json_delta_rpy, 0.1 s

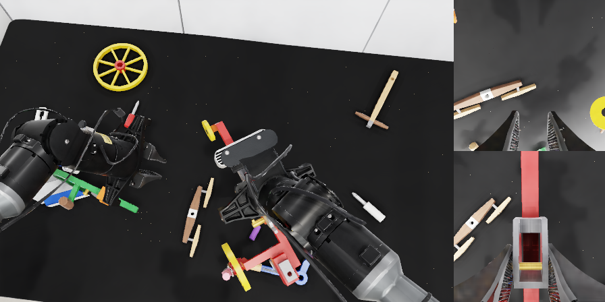R 296 -32 166, 39 23 -89, 55 -84 2, 23. L 326 136 122, 20 -44 -88, 89 -28 35, 21. Camera 103 -8 800, 36 3 -93, 9 -100 0

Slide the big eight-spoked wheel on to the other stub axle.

{"right": {"position": {"x": -6.4, "y": -1.4, "z": 1.8}, "rotation": {"roll": -1.4, "pitch": -0.7, "yaw": 3.9}, "grip": 0.00}, "left": {"position": {"x": 9.9, "y": 4.8, "z": -1.9}, "rotation": {"roll": 1.8, "pitch": -1.5, "yaw": -1.7}, "grip": 0.20}}
